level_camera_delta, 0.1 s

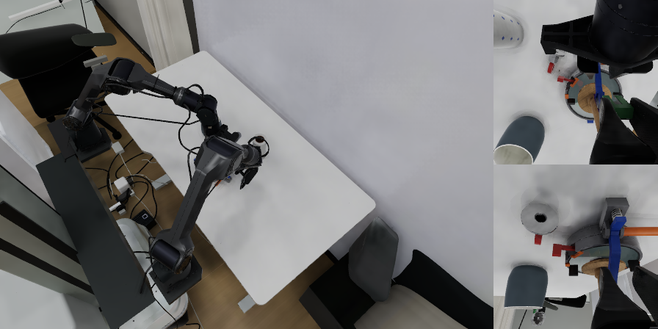R -90 1015 651, -51 79 34, -55 0 -84, 26. L -106 931 660, 6 100 -5, -53 -1 -84, 22. Camera 1095, 0 84 55, 100 0 0

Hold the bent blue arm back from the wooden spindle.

R499503501 L502500502501501499478
